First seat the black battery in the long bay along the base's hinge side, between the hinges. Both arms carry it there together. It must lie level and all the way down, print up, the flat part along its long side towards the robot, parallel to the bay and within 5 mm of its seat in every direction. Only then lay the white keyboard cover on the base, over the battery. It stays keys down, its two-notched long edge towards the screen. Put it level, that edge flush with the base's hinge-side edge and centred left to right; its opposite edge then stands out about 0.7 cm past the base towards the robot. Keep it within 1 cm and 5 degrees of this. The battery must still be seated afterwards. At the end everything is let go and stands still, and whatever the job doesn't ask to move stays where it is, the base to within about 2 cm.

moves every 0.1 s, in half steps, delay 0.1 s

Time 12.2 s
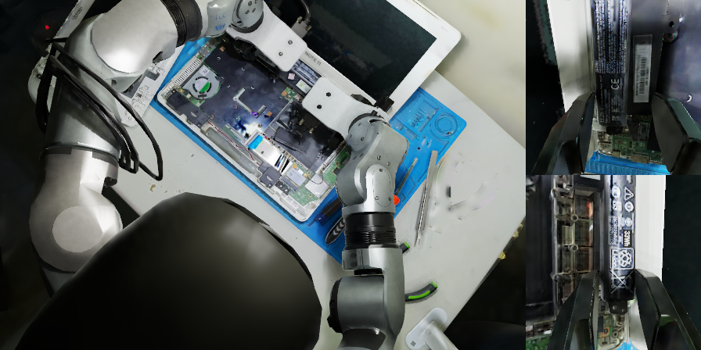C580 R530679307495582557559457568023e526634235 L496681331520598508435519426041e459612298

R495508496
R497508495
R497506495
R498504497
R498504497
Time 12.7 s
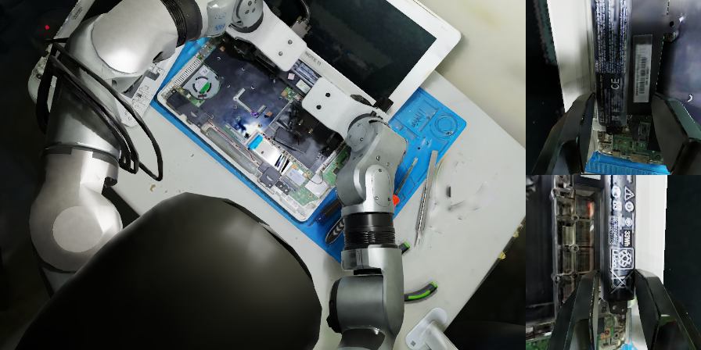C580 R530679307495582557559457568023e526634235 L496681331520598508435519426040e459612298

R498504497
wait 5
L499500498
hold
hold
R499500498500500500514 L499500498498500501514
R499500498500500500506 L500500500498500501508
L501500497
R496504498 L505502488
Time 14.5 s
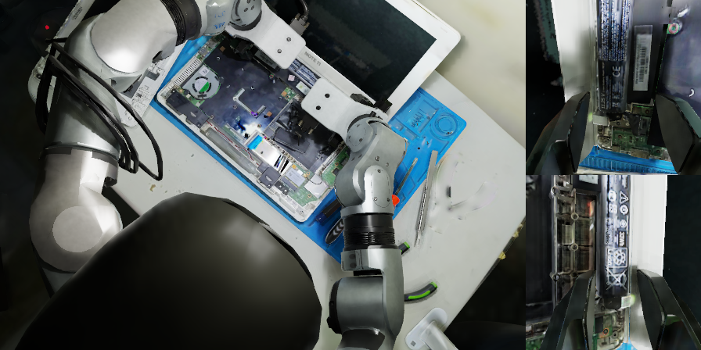C580 R530679307496582557558456568028e526634235 L495680332519598508436518425048e459612298

R506500506 L501496495
R507500508 L501494497
R507500508 L498488501
R506500506 L497484506
R503498501 L497480506
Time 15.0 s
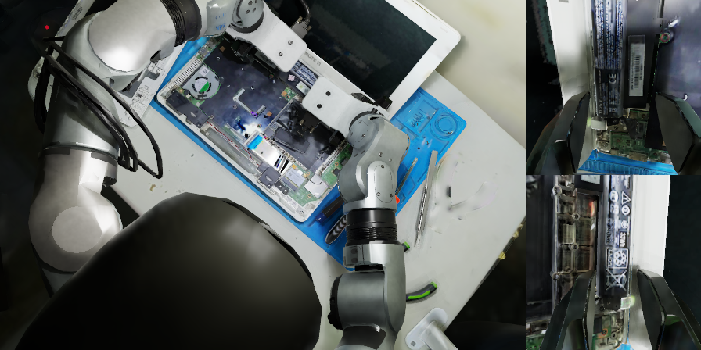C580 R530679307494584555557458570028e526633235 L496680331519598507435518426048e459611298

R499498498 L499480505
R498492497 L496478505
R499484498 L496480505
R497470499 L496486505
R499460505 L498492504
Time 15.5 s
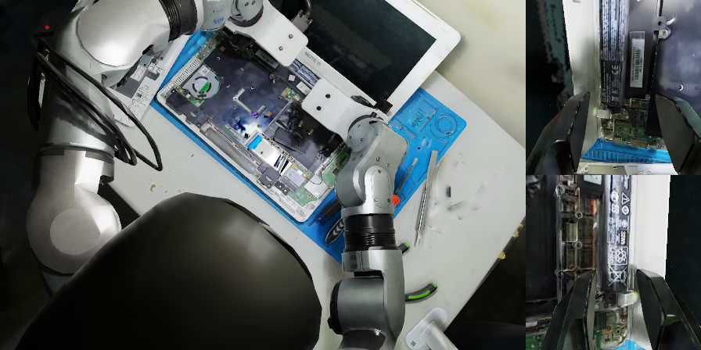C580 R530679305495584554560459569027e526634234 L496676331519598507435518426048e458609298

R503462512507500496500 L496496505
R504466519510500494500 L499496505
R503472521510498494500 L497496506
R506474522511498496500 L499496505
R505476520511498496500 L499496505
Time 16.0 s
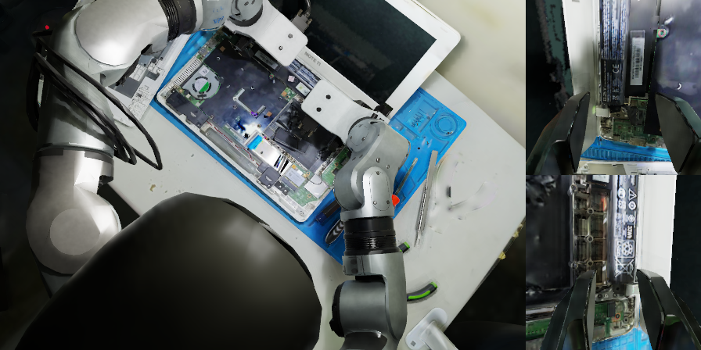C580 R529678303494586551561463570027e527634234 L496676331519598507435518426048e458609298

R503474521511498496500 L500498504
R502478520510500497500
R503486512508500498500
R501494506
R499496503
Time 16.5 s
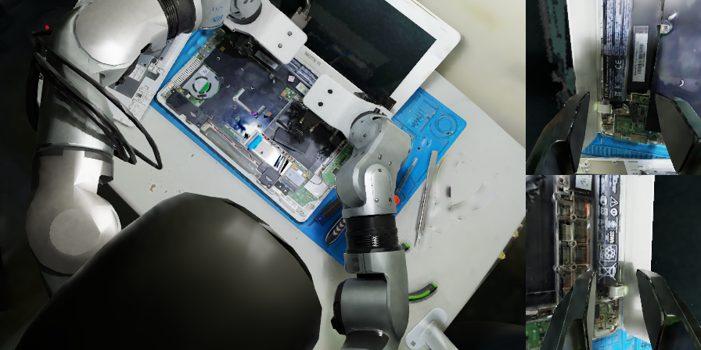C580 R530674306495583555559458568027e527634234 L495675332519598508436518425048e458609298

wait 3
R500508500
R500514500
R501520497
R496520498
R496518498
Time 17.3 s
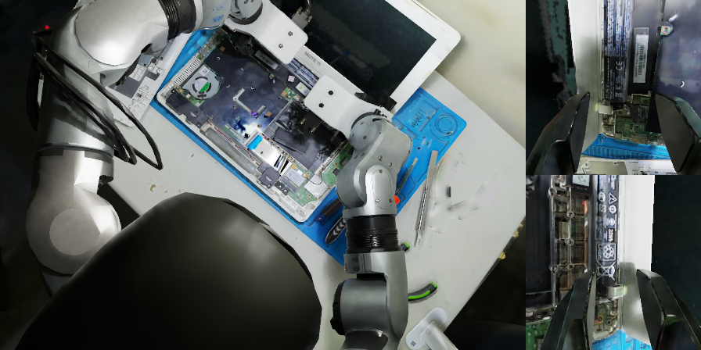C580 R531676306496583556559457568027e527634234 L496675332519598508436518425048e458609298

R497516499
R497512499
R497510499
R497508502
R499508503
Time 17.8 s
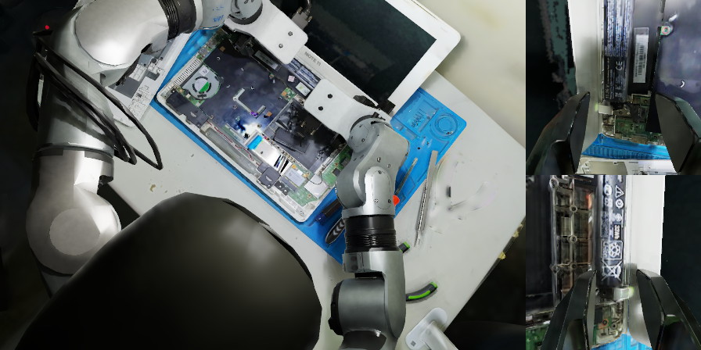C580 R531679306497583556559457568027e527634234 L496675332519598508436518425048e458609298

R501504506
R502502508
R503500510
R506500510
R505500509
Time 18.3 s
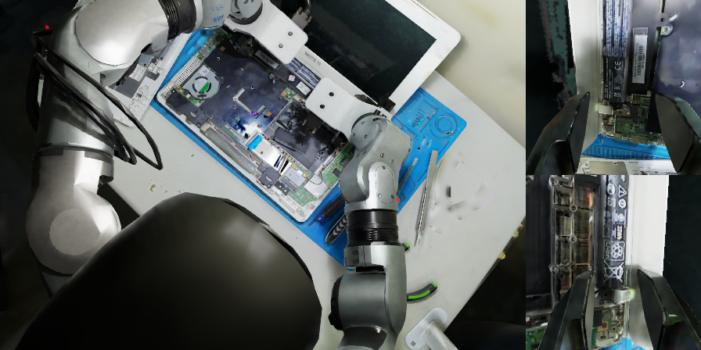C580 R531679306495584553559459570029e527633235 L496675332519598508436518425048e458609298

R505500509
R499500503
R495500496
R495492496
R494484497
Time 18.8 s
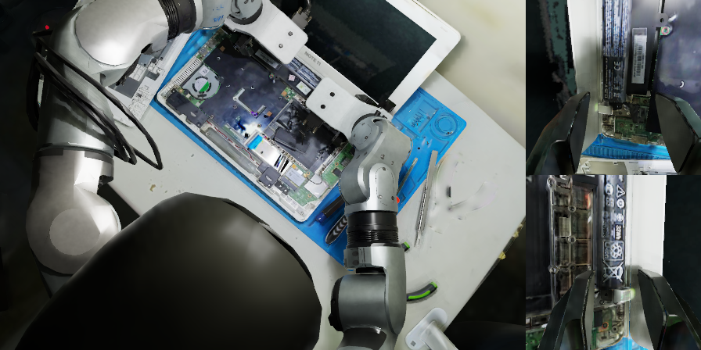C580 R531679306495583555560458568029e527633235 L496675332519598508436518426048e458609298

R495474499
R500470496
R501480497
R500488500
hold
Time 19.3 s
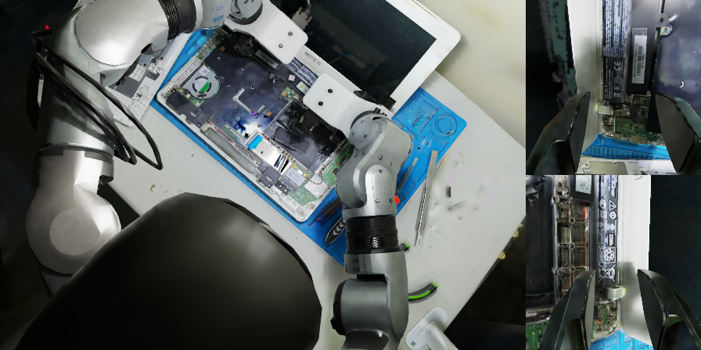C580 R530674306495583556560458568029e527634234 L496675332519598508436518426048e458609298

hold
hold
hold
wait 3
R499484491499500498506 L493482495
R499466482499500498506 L485464490
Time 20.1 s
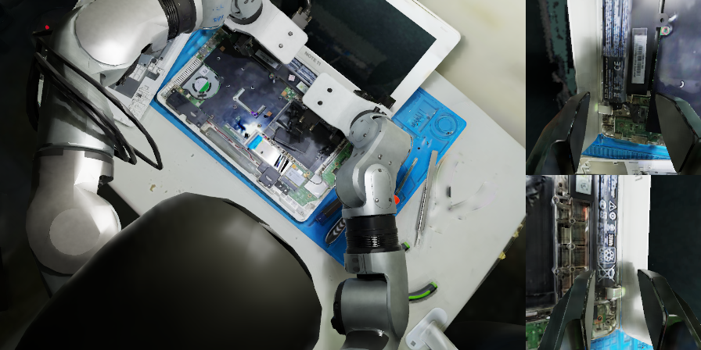C580 R530673306495583555559458569031e529634232 L496675331519598508436518426048e454607298

R504452451500500500512 L464456475512498493500
R511452424499500503509 L447464461523498489500
R523458394501500502510 L431482445537498481500
R526462378503500501506 L433496433545502474500
R533468367504500500509 L428500429550498471500
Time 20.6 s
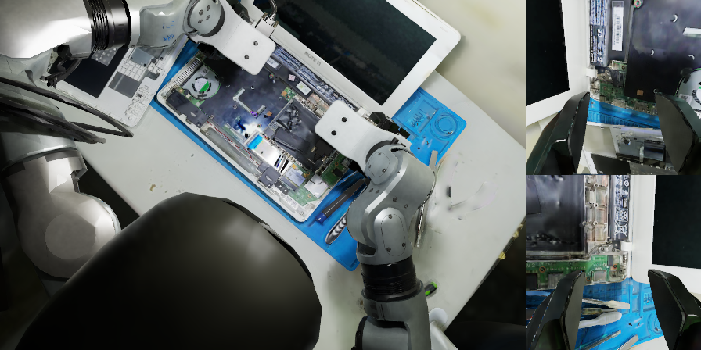C580 R533666290496584553559459569045e534637221 L484667327528593525443537427048e439600295

R533464370505498501507 L433500425552496470500
R534468380505498501508 L433498428554484473500
R526468397506498503505e511472385 L435498429551476477500
R521474425506498503505e508468410 L434502427545462483495
R516480444505500501500 L426508430540450488495
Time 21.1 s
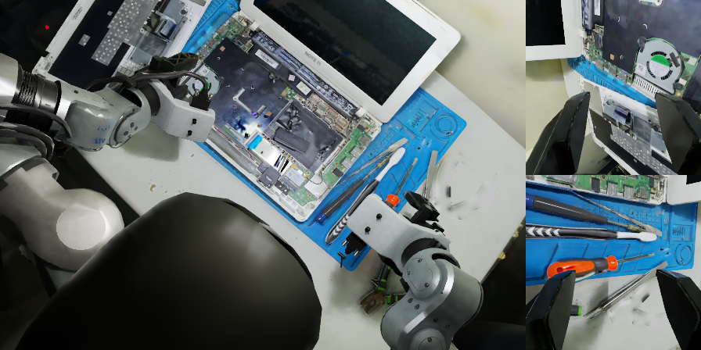C580 R541662262497584553559459569057e539636195 L469667314540567563463575445048e425601285

R505488474505500504500 L425512428533440492495
R506492487 L421508437531430498500e424698378
R505496497 L440494454535426493500
R504502495 L439468487553414488500e428682243
R503504494 L409454523556416500500e449614286
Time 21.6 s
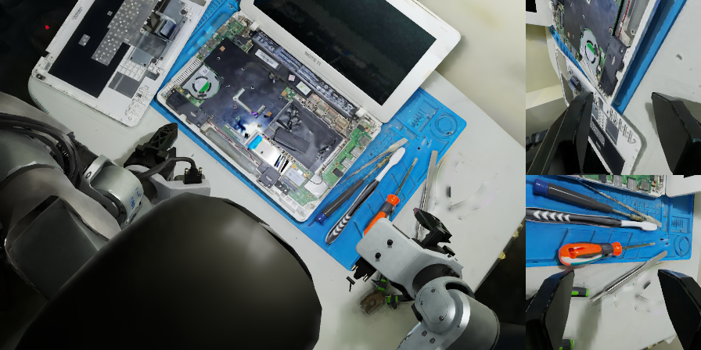C580 R542659258495583556559457569059e539633188 L464676291525558577488581443043e425627280

R503504494 L398454548546440519500
R502502496e505490493 L472458547529492513500
R503502498e506492494 L493490504506500503500
R501504497 L496498493
R497502499 L498498492
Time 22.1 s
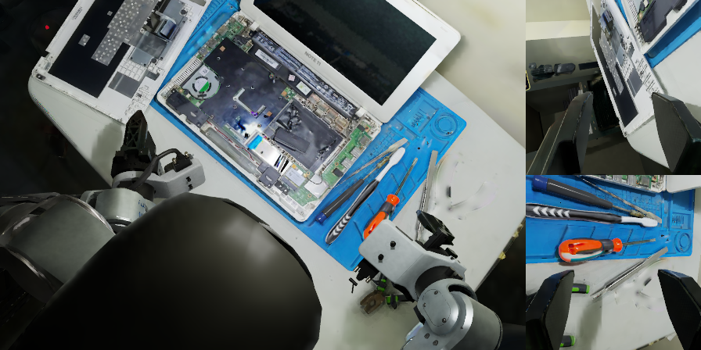C580 R543659257495583555560458568059e540632187 L453670298495538592501592462043e420640257

L498500489
L500500493
L500500496
hold
hold
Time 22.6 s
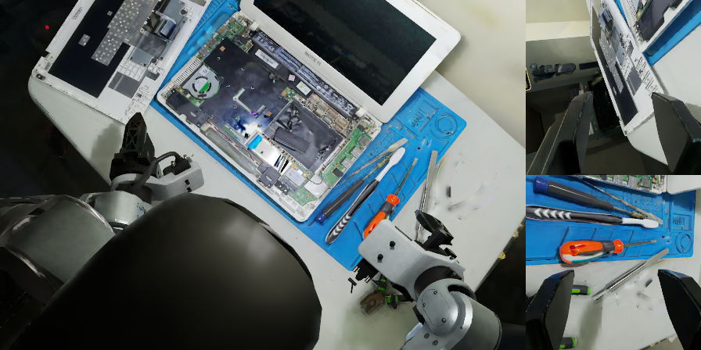C580 R543659257495583555560458568059e539632187 L452670297496539592500592461043e420640256

hold
hold
L488506484504480500500
R500502500 L476512467510462497500
L478510474511466498500
L486498496509486504500
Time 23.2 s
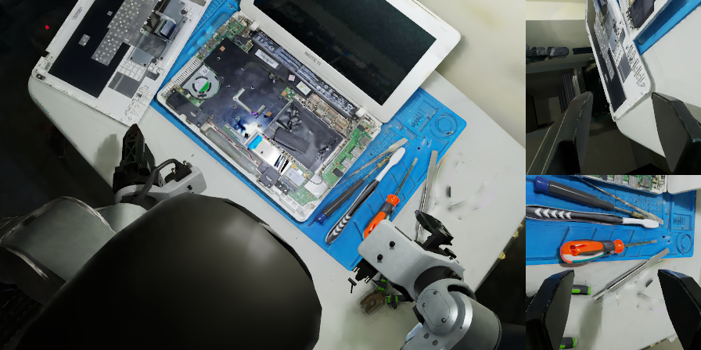C580 R543659257495583555560458568059e540632187 L450672292482537591509593464043e422642249

L494494506505498504500
hold
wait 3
R498498501502498499500 L499510494499490503500
L497518490499480503500
L498514492500484504500
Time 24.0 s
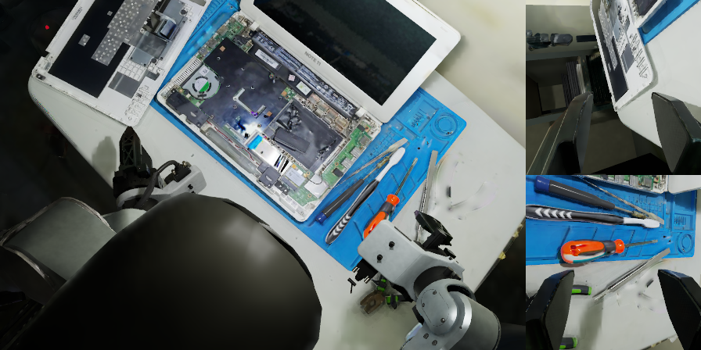C580 R543660257495583555559458569059e539632187 L449673291477535590510593466043e424644246

L497504499500492504500
hold
hold
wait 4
L498514504500494500493
L494528510500488500493
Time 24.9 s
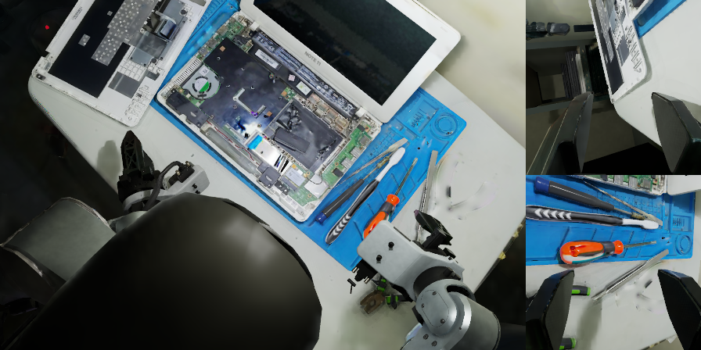C580 R543659257495583556559457568059e539632187 L449674291473534590509594467041e427646244

L489540516500484500492
L483542519500482500495
L483534519500488500500e513508499
L486526520499492498500e510504497
L488512523
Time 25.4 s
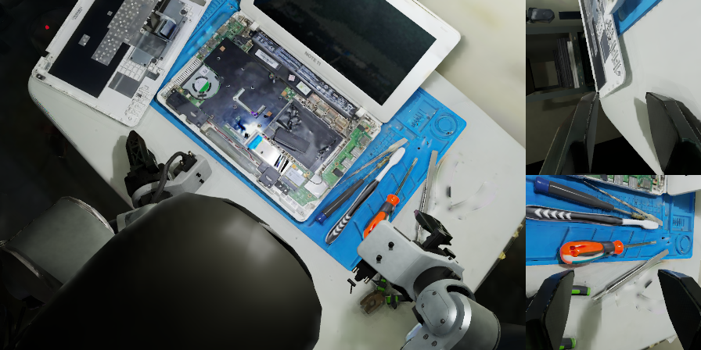C580 R543659257495583556559457568059e539632187 L447681295465534587513594468034e430648245

L488510523
L490508522
L489508520
L488508519
L488508519
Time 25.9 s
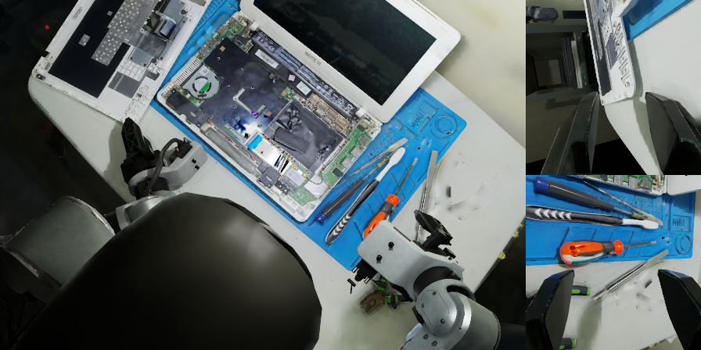C580 R543659257495583556559457568059e539632187 L445681300464532588512595470034e429648247

L491498512
L495488507
L496480505497500499489
L495476507500500500489
L495482507500500500471
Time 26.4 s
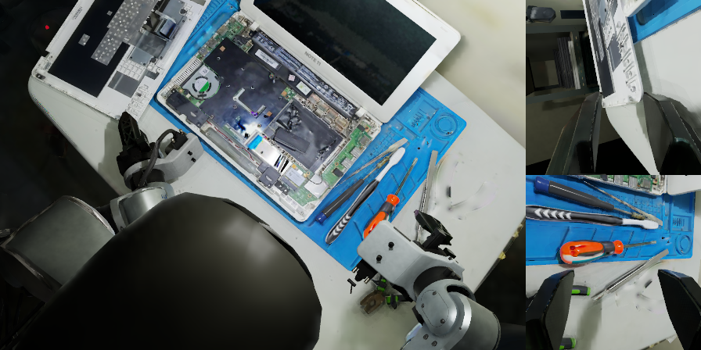C580 R543659257495583556559457568059e539632187 L444679302464534587512594468025e428647249

L497490506500498500476
L496496505500498500489
L498496504
L483496487503502501500
L467496471503506501500
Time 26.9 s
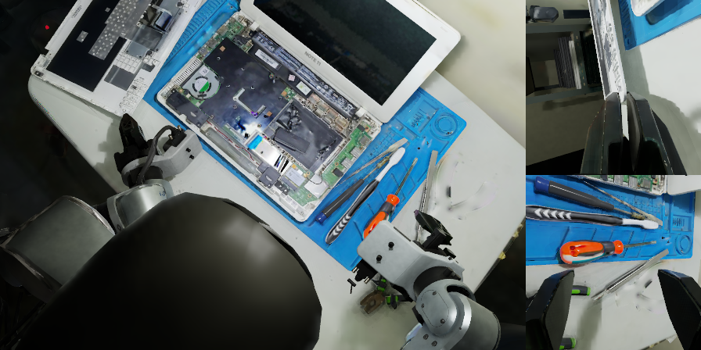C580 R543659257495583556559457568059e539632187 L443679302464535587513594468005e427646248

L455498455502512499496
L456496452502514496496
L456496449502514496496e450436458
L457496446504514495496e459436457
L455496447504514495496
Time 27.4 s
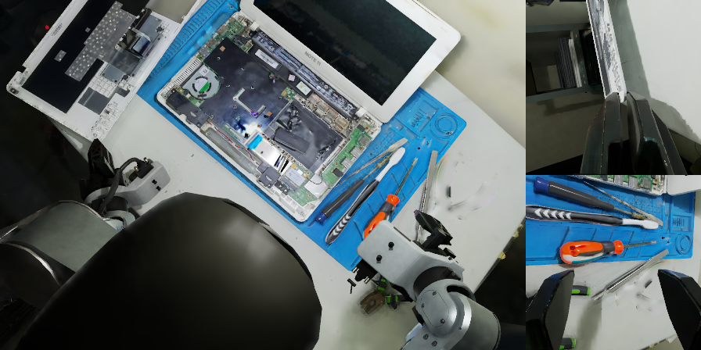C580 R543659257495583556559457568059e539632187 L432679291470535589509594466005e416635242

L455498450503516498496
L460498456503514498496
L465498460503512498496
L479498475502506499496e496476481
L490498487e500488484
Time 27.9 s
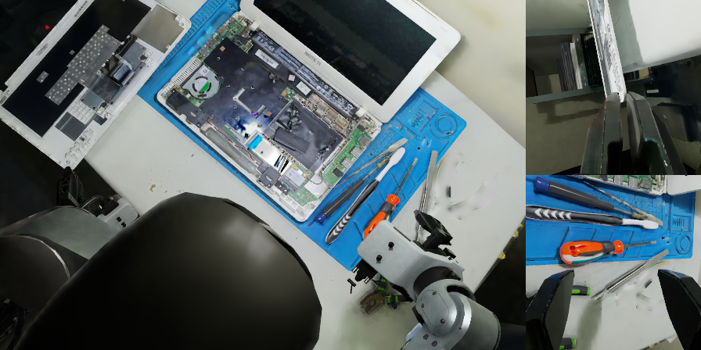C580 R543659257495583556559457568059e539632187 L422678280479534592508594467005e410624237

L496504498500502500515
L497508499500502500515
L494514501498500501527
L493516504499496503518
L486520520499490503510
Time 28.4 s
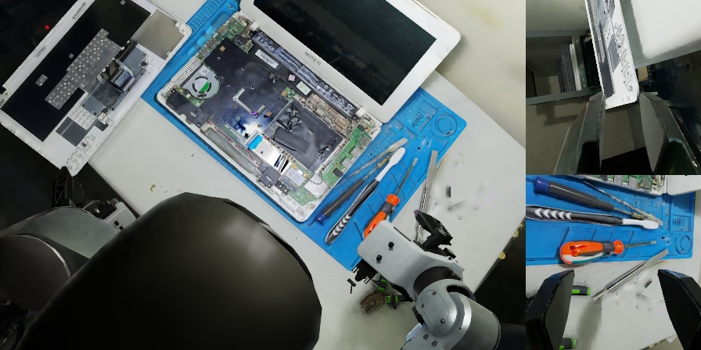C580 R543659257495583556559457568059e539632187 L422680281480534592508594467032e411625236

L477526532499482503500
L474524534498480504500e514528501
L472524528496480505500e514526501
L479514515496488505500
L485508506498494504500
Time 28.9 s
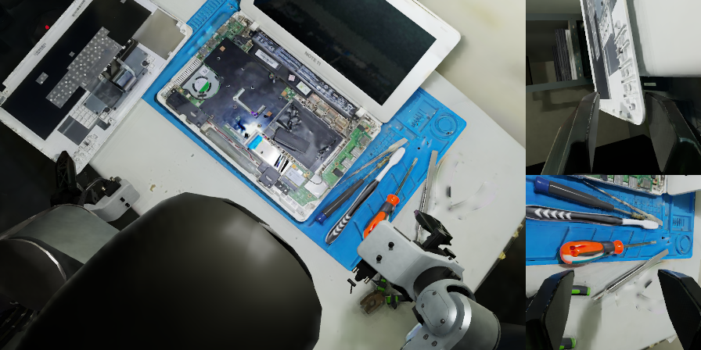C580 R543659257495583556559457568059e539632187 L420684288470533589512594469033e413630236

L488504495
L491502496
L492502498
L493502495
L494502497
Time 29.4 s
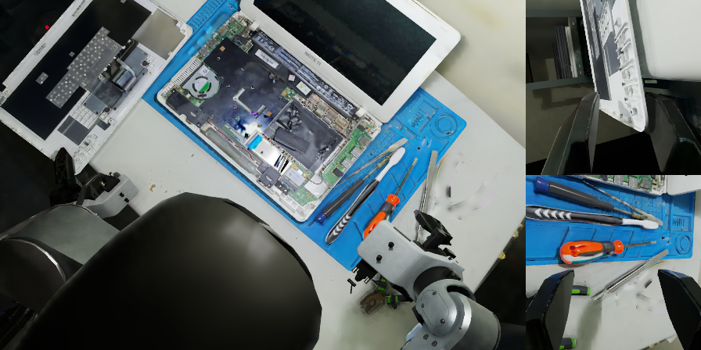C580 R543659257495583556559457568059e539632187 L419685288468533589511594469033e414630237

L496502498
hold
hold
hold
L505502497500496500500
L512506493499492498500
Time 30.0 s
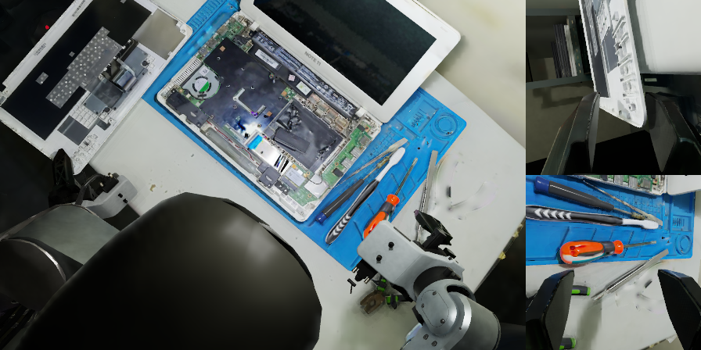C580 R543659257495583556559457568059e539632187 L419685288467534588511594468033e414630237

L511502496501494497491
L508498498502498499491
L504492500500500500470
L503488498500500500474
L504490500500500500487
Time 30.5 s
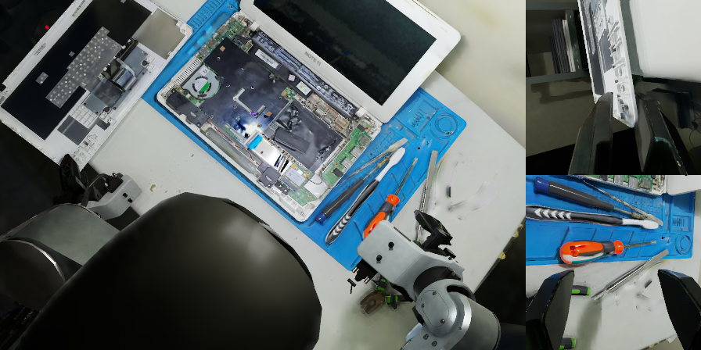C580 R543659257495583556559457568059e539632187 L420684288464532588512595470012e415632236

L503500498496500498489
L502504496496500498490
L502506496496500498490
L502508496
L502508496
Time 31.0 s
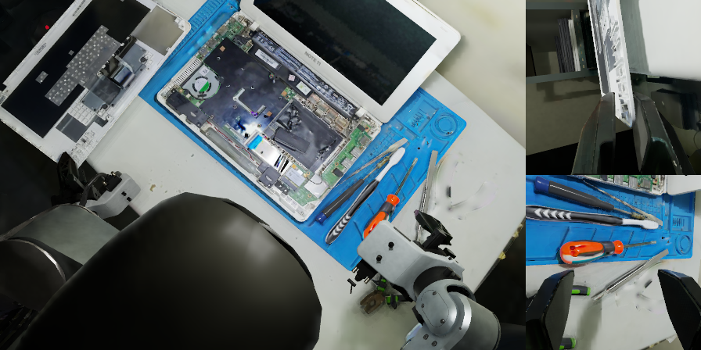C580 R543659257495583556559457568059e539632187 L420683288464532588512595471011e415631235

L502506496
L502506496
L503506498
L502504499
L502504499
L502504499
L501504497
L501504497
L501504497
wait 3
L501492497505500501490
L500482496512502505490
L499460494524502509490
L499442494534504515490
L501426495542514517491
L503422494542524517493
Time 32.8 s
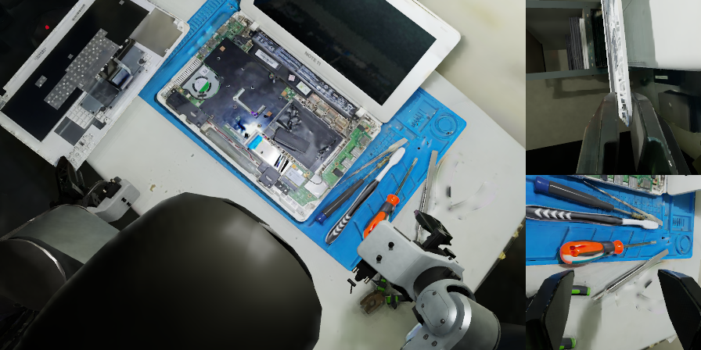C580 R543659257495583556559457568059e539632187 L420679286464524590509597478007e415630233

L511430491538542513495e488460479
L520440491530556508500e483456487
L531448493527568503500
L536450498525572499500
L539454496523572496497
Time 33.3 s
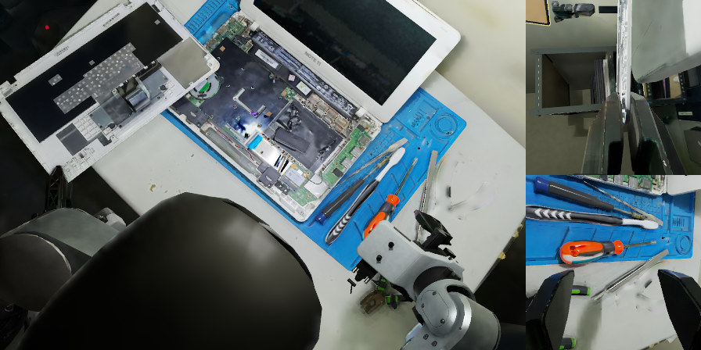C580 R543659257495583556559457568059e539632187 L423673282501513599499599487004e411622232

L538456494520570495497e484474521
L542460501519568493497e489482520
L547462505519568493497
L553466515518570494497
L552466518517566493497
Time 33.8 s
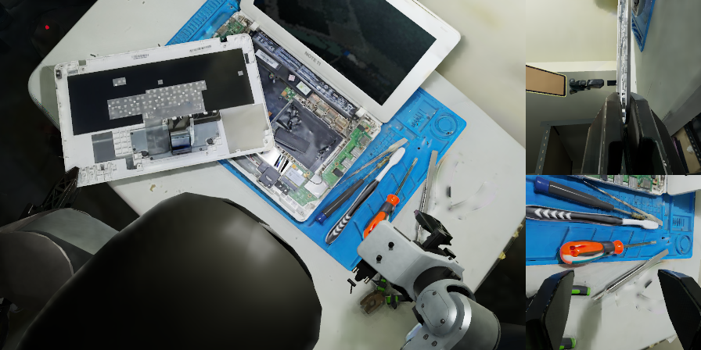C580 R543659257495583556559457568059e539632187 L432670281549511587494599491004e408618240

L555470526513560490497e495500547
L557468534512556488497e498502548
L557468546512552488497
L557466555513550490497
L553468559512544488497
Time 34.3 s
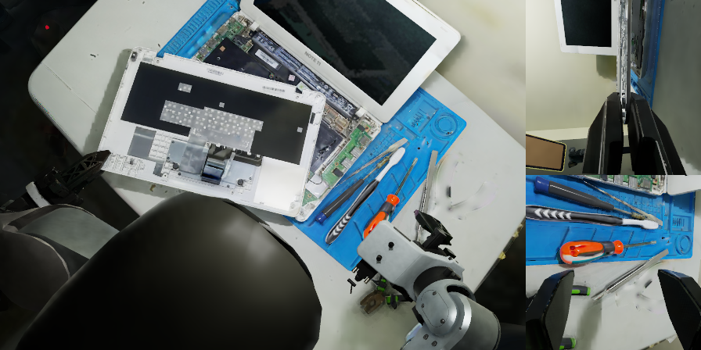C580 R543659257495583556559457568059e539632187 L444670288580511559491599493004e407618252

L553466564512540488497
L549468564510534489497
L546470559507530489497
L541472557510526489497
L535474556510522489497
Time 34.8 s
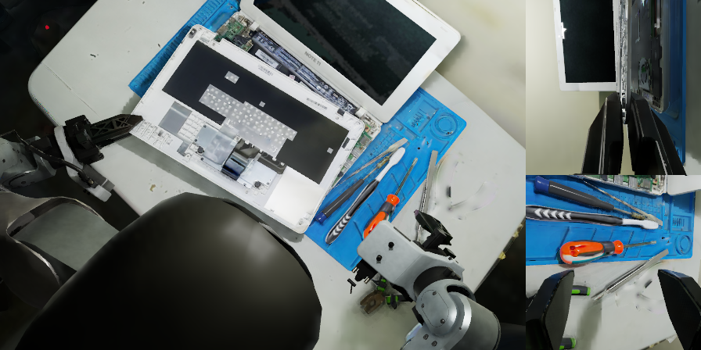C580 R543659257495583556559457568059e539632187 L455669301592511537489599498004e411621265

L529478553514516492497e525526532
L525478550514512492497
L521476548517508493497
L517476545517504493497
L508476530514502492497
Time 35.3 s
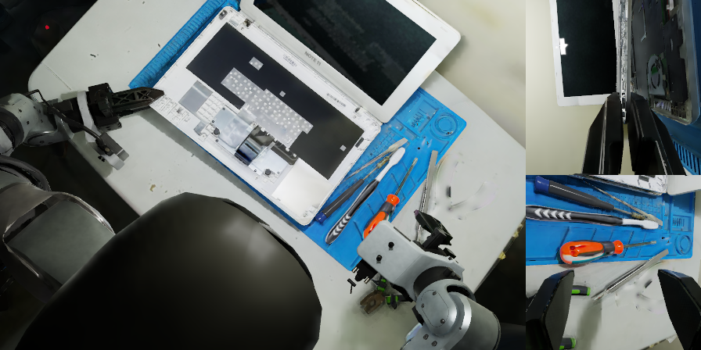C580 R543659257495583556559457568059e539632187 L461670309595511529488599502004e416626271

L502476520511500491497
L499474514511500491497
L499472514511500491497
L499472514511500491497
L502472515511500491497
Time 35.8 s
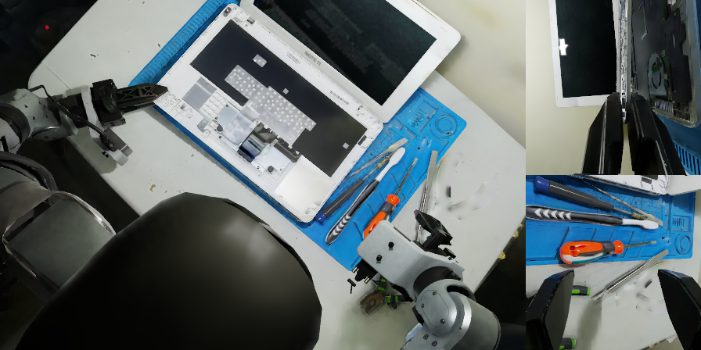C580 R543659257495583556559457568059e539632187 L461670310595510528488599503004e418627273

L501474513509500492497
L502478511507500491497
L503482505505500493497
L505486504502500492497
L505488504500500493497
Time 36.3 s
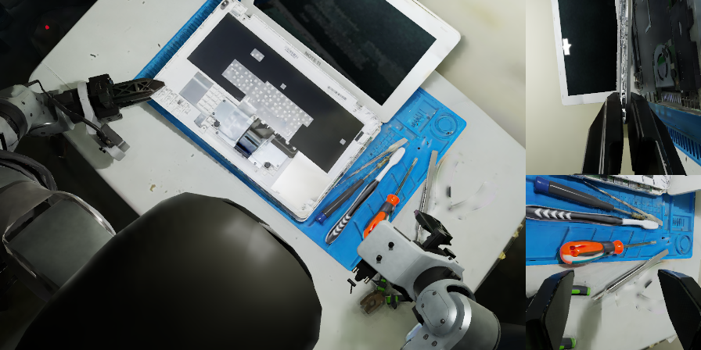C580 R543659257495583556559457568059e539632187 L461668311595508529489599507004e418627273

L504492502
hold
L499504498
hold
hold
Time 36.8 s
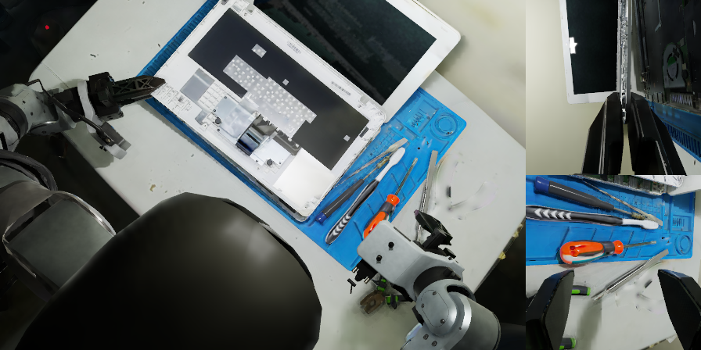C580 R543659257495583556559457568059e539632187 L461667312596506529492599507004e418627274

hold
hold
L501510502501506502497
L500516504501512502497
L498526501499512503497
L491538493496508505497
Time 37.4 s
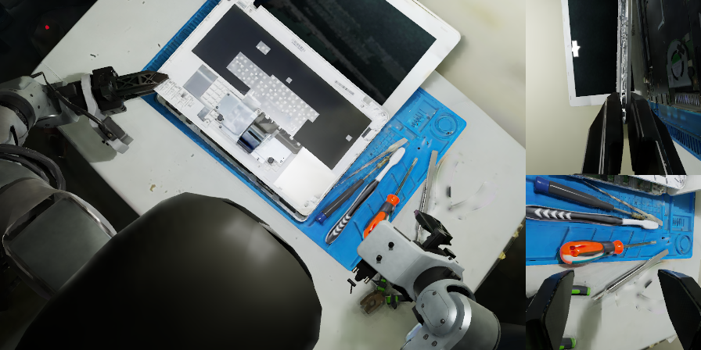C580 R543659257495583556559457568059e539632187 L463668314597504524493599510004e421629276

L490530492496504505497
L493518492
L496506493
L500502496
L502502496
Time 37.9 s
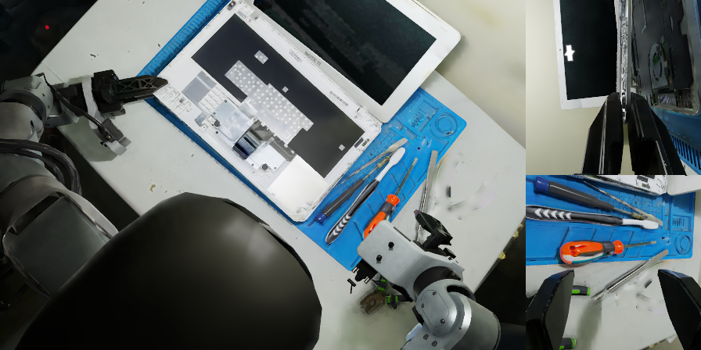C580 R543659257495583556559457568059e539632187 L461672313597507523491599508004e424632277

hold
hold
L501508497496500505514
L499512498494500510509
L497518499492500521507
L495518503490498527500
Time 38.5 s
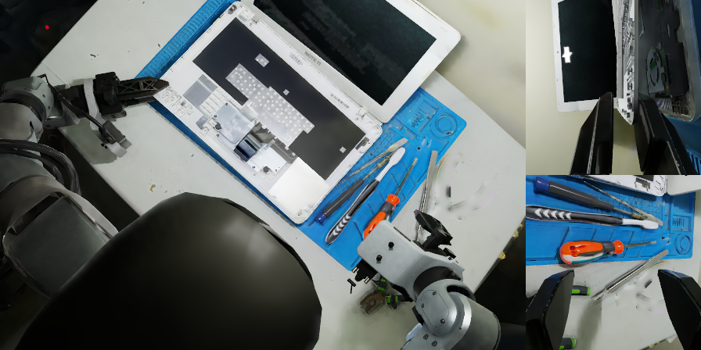C580 R543659257495583556559457568059e539632187 L462672312597509522489599506013e424631277

L497518502489498529500
L499516503488498528500
L498514504488498528506
L495512503487496529506
L492510502488496530509
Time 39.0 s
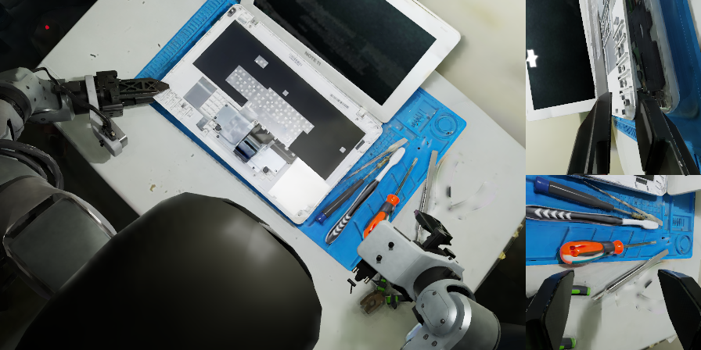C580 R543659257495583556559457568059e539632187 L460676312592533521467594496017e419625276

L492508502488496530506
L495504503491496528508
L495502503493496527505
L498502504497498518500
L501500506500498507500
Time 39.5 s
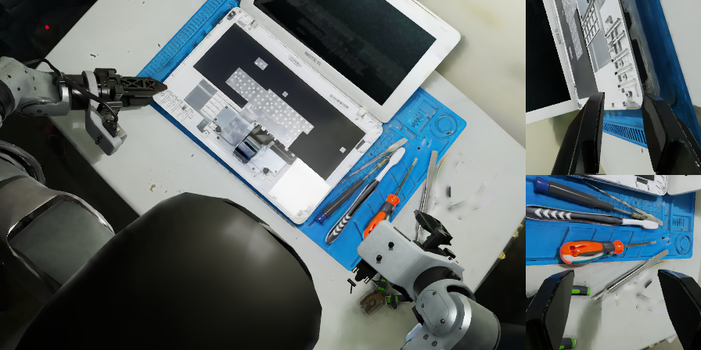C580 R543659257495583556559457568059e539632187 L458677311583552519449585489026e416618276

L485500502
L466502497
L448500491
L439502487500496507500
L432492475500486507517
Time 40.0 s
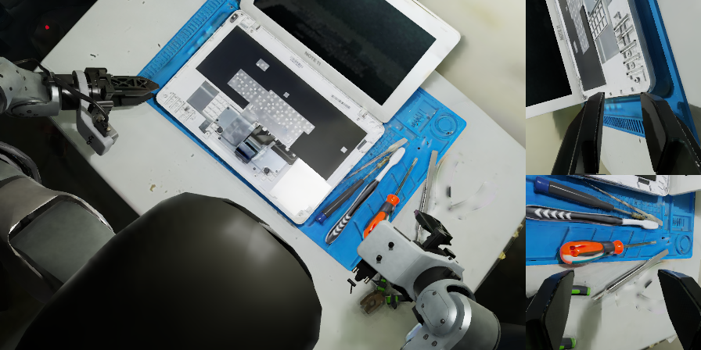C580 R543659257495583556559457568059e539632187 L453676310584550521451586488026e415615275

L429480470501476506517
L447470477503474501517
L466468490506476499510
L485480502506486499506e489482481
L491494505504494500500e492496486
